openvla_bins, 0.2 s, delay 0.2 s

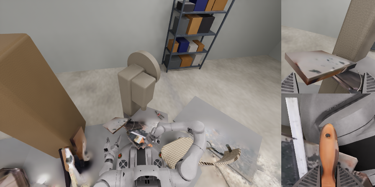R 47 522 1212, -26 57 78, -44 65 -62, 28. L -253 419 1093, -3 -44 90, 96 -26 -9, 119. Camera 1273, 3 -68 -74

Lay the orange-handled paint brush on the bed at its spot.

128 124 123 128 128 128 0 128 128 128 128 128 128 253
